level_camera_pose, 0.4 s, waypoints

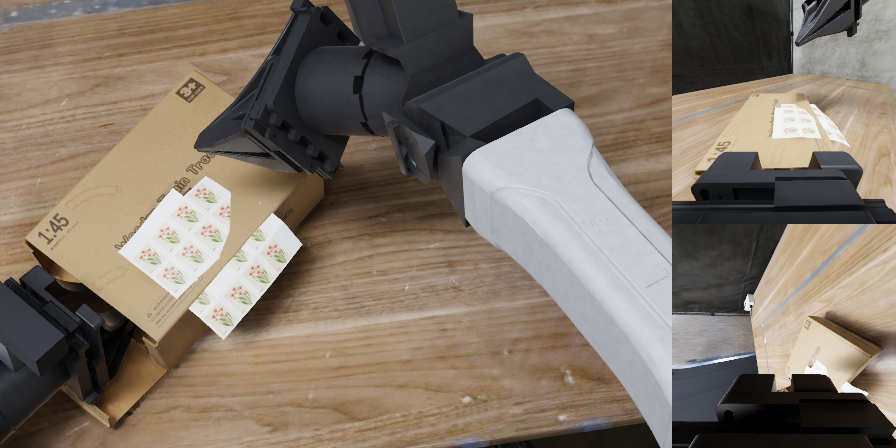R -92 620 341, -74 56 37, 56 82 -12, 0. L -174 787 283, 62 19 76, 78 0 -63, 20. Camera 801, -1 91 41, 100 1 0
R477655335426556537556582488000 L457697321562519576578500437020

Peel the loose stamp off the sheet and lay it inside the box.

R477655335426557536557581487000 L457697322561519577579499438034
